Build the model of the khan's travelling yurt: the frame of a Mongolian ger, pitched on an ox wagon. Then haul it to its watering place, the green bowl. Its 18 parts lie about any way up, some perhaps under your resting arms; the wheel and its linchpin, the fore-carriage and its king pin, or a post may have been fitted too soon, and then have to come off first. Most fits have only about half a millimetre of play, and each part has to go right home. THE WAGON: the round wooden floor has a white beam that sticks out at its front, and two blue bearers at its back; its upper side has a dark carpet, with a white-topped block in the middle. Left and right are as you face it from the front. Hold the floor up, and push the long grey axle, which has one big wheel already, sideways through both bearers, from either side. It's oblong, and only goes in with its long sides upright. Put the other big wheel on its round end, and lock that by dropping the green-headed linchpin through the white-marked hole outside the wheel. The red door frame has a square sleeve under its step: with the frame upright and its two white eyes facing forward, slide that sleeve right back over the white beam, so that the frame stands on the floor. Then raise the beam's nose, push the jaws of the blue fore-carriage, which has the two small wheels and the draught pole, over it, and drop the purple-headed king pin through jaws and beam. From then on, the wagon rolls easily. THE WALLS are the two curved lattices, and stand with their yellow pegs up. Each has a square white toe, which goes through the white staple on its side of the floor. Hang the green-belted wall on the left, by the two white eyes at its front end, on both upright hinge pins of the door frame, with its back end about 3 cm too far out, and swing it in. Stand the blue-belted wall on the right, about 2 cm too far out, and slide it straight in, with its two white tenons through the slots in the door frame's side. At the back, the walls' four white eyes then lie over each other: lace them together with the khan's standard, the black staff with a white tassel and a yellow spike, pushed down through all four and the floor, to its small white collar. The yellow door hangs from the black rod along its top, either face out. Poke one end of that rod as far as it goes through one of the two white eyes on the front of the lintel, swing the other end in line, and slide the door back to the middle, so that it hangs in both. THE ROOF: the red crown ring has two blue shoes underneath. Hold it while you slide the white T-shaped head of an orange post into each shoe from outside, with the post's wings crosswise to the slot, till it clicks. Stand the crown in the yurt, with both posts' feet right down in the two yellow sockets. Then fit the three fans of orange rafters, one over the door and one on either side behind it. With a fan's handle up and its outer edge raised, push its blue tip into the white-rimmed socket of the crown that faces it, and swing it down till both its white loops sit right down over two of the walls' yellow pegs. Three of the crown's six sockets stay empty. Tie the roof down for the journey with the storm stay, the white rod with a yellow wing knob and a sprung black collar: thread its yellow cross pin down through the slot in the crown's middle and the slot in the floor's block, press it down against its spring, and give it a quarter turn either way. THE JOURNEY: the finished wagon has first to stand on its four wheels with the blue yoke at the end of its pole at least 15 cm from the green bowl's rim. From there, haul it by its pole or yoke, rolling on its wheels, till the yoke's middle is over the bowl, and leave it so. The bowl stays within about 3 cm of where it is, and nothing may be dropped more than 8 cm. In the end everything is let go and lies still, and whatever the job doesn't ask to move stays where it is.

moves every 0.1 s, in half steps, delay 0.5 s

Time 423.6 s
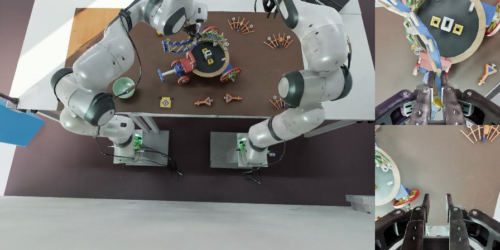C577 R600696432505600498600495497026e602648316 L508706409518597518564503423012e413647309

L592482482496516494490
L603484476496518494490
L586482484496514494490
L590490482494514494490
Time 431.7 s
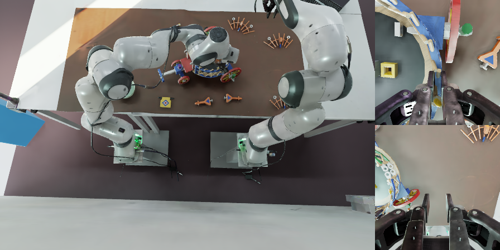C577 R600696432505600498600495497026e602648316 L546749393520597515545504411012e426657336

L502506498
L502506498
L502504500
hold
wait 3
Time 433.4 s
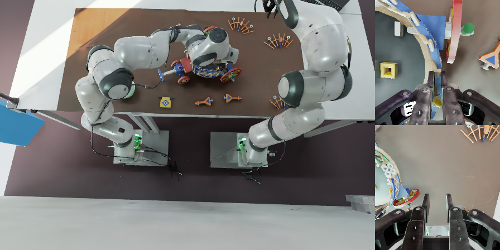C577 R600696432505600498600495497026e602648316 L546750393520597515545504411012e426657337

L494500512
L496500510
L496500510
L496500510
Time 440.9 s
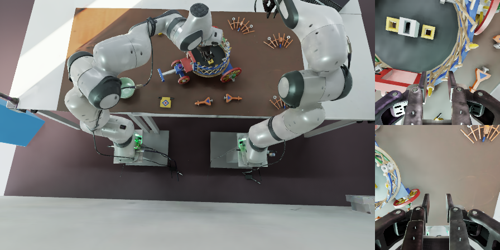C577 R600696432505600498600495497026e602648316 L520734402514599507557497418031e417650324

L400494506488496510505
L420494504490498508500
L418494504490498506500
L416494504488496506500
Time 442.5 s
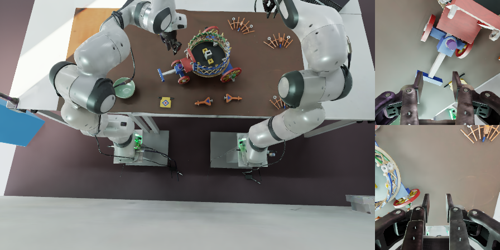C577 R600696432505600498600495497026e602648316 L474734412502599489574491434043e410648317

L406506504486496508505
L424504504490500506500
L420508508490500508500
L416510508488498510500
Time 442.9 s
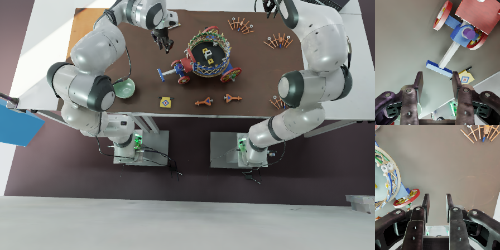C577 R600696432505600498600495497026e602648316 L464735414501599485578490438044e409648318

L404514510486498510500
L422512510488500508500
L420516514488500508505
L416520516486500510505
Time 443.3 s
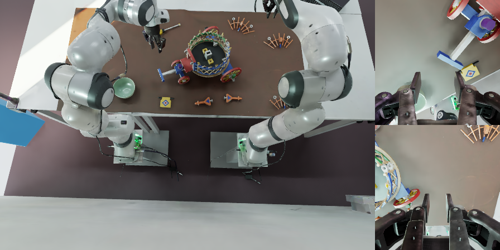C577 R600696432505600498600495497026e602648316 L453735415500598481581488443049e408648319

L406522520484498510500
L426516519486500508500
L424516522486500508500
L419514524486500508500
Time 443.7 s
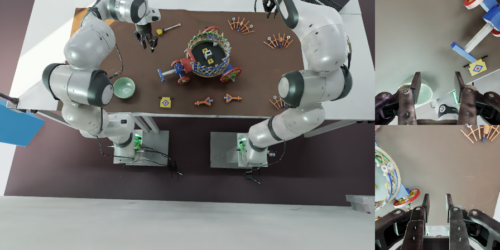C577 R600696432505600498600495497026e602648316 L442736416499597476585488448049e406648320

L407516526484498510500
L427512525486502506500
L423514526484500506500
L419516528484500508500
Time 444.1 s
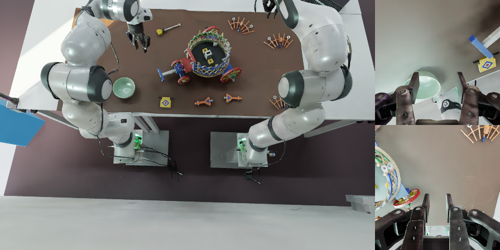C577 R600696432505600498600495497026e602648316 L431740418497596472588489454054e405648323

L407520528482498510500
L427516527486500506500
L425518527486500506500
L419520526484498508500
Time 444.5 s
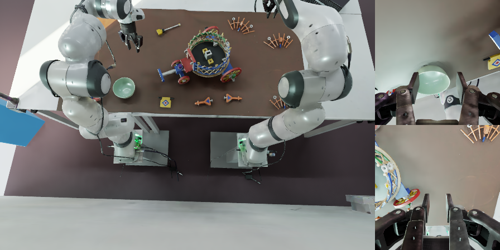C577 R600696432505600498600495497026e602648316 L419742420496594467591489459054e403649328

L407522528482498508500
L427516525486500506500
L423520526484498506500
L419522526484498508500
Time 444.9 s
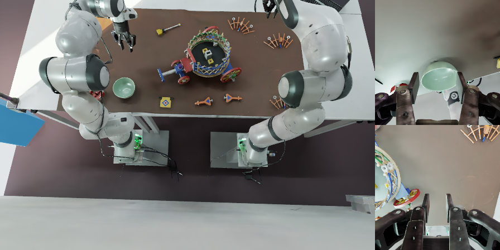C577 R600696432505600498600495497026e602648316 L408745422495592462593490464054e400651333

L407526528482498508500
L425520527486500506500
L423524526484498506500
L419526526484498508500
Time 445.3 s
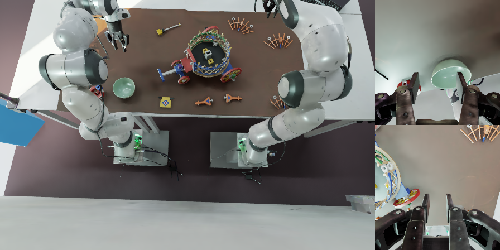C577 R600696432505600498600495497026e602648316 L399748424495591458595490469054e398653338

L407530528482496508500
L425524525486498506500
L423528526484498506500
L417530526484498508500
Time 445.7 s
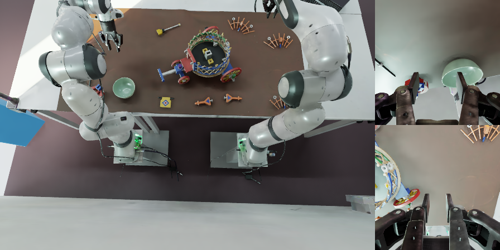C577 R600696432505600498600495497026e602648316 L388751426495588453596491474054e395656344

L407532526482498508500
L425526525484498506500
L423530524484498506500
L419534526484498506500
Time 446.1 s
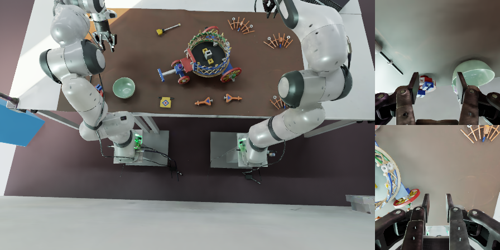C577 R600696432505600498600495497026e602648316 L377756429495586449598493480054e391661351

L407538526482496508500
L426530523484500506500
L424536520484498506500
L426540519486500506500
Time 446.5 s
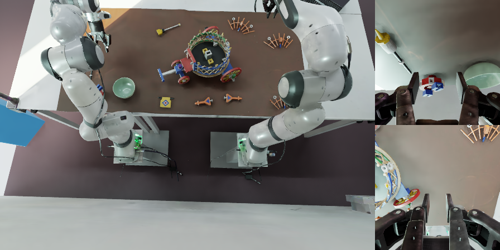C577 R600696432505600498600495497026e602648316 L366760431496583444599495485054e387666357

L426540515486500506500
L436532513486500504500
L446532505486502504500
L456530501488504504500
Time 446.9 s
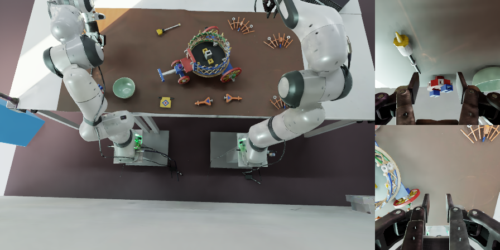C577 R600696432505600498600495497026e602648316 L357764433497581441599496490054e384672363

L462528497490506504500
L468524493490506502500
L470520495492506502500
L470520497492506502500
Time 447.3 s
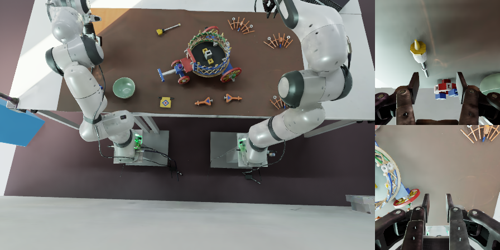C577 R600696432505600498600495498026e602648316 L349769434498578438600498494054e381678367

L470520497492506502500
L470522497494506502500
L470524499494508502500
L474520501494508502500
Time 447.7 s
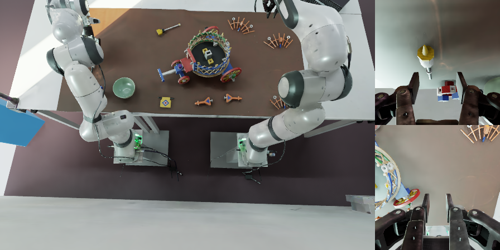C577 R600696432505600498600495498026e602648316 L347773432498577436600499495054e380681369

L478516504496508502500
L480512506496510502500
L480510508496510502500
L480510508496510502500
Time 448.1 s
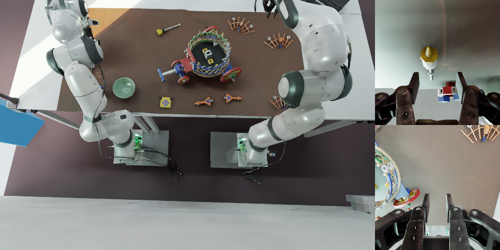C577 R600696432505600498600495498026e602648316 L345774431499576435600499497054e379681369

L482510508496510502500
L486510508496508502500
L492508506
L496504504
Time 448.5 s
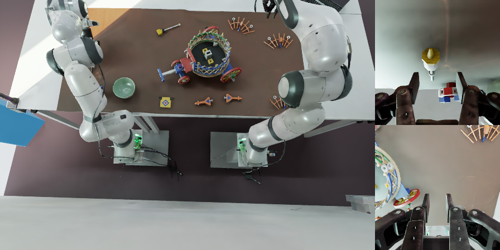C577 R600696432505600498600495498026e602648316 L344775431499576435600499496054e378682370

hold
L502492498
L502490494
L502492494
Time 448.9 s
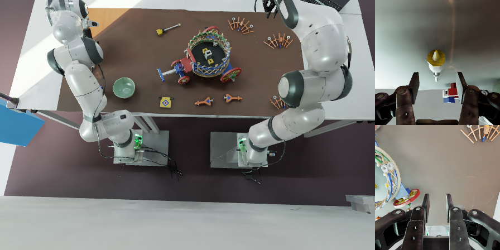C577 R600696432505600498600495498026e602648316 L342777432496575434600499493054e378684371

L500496494
L500498496
L500498496
L502498496
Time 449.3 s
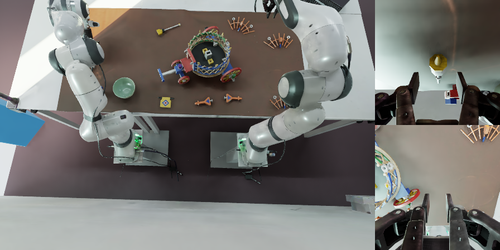C577 R600696432505600498600495498026e602648316 L342777432495575434600500492054e378685371

hold
L502512486
L500522476
L501532468
L499536468
L501526474
L500520476
L500516480
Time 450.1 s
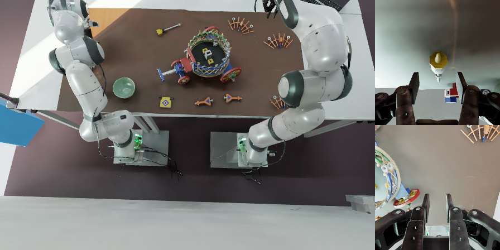C577 R600696432505600498600495498026e602648316 L342777431495574433600500492054e378685371

L500516480
L500518478
L500520478
L500520478
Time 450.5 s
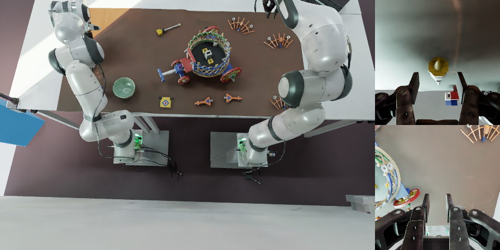C577 R600696432505600498600495498026e602648316 L342781428495573432600499492054e378684371

L500516482
L500510488
L500506490506498500500
L500506494506498500500
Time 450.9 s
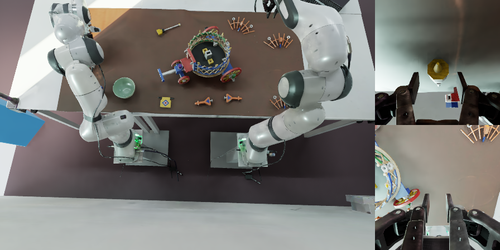C577 R600696432505600498600495498026e602648316 L342783426495573432600499492054e378683370

L500506494506498500500
L500506494506498500500
L502504492
L504502494
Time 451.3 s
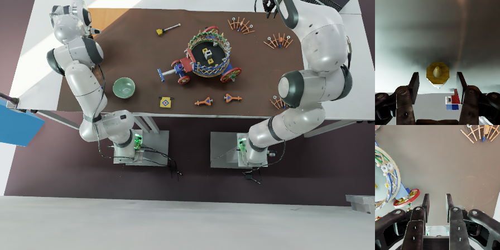C577 R600696432505600498600495498026e602648316 L341784425495573432600499492054e378682370

L506500496
L506502500
L506502502
L504504504
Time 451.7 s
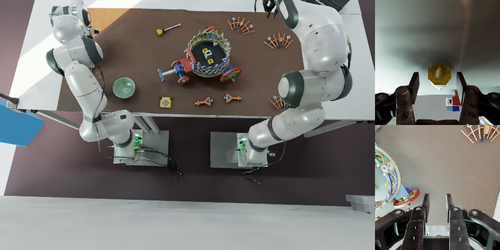C577 R600696432505600498600495498026e602648316 L341785425495574433600499492054e378681369

L502502504
L500502504
hold
hold
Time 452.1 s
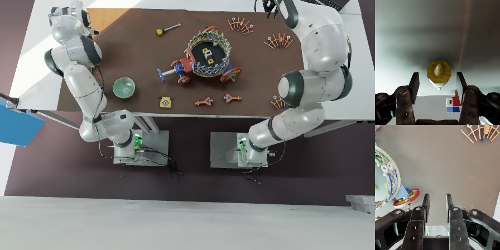C577 R600696432505600498600495498026e602648316 L341784424495575434600499492054e378680368

hold
L500502504
L500502504
L500502504
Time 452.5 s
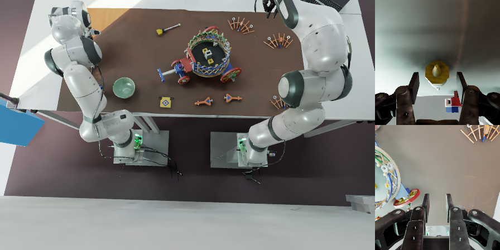C577 R600696432505600498600495498026e602648316 L342784424496575434600499492054e378680368

L500502504
L500502504500500500460
L500502504500500500460
L500502504500500500460
L500502504500500500465
L500502502500500500474
L500502502500500500474
L500502502500500500474
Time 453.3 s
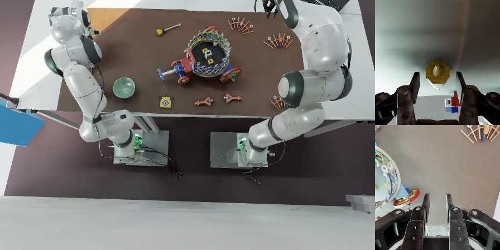C577 R600696432505600498600495498026e602648316 L342784424496575434600499493031e378680368

hold
hold
L514466508502500500490
L528428515506500498490
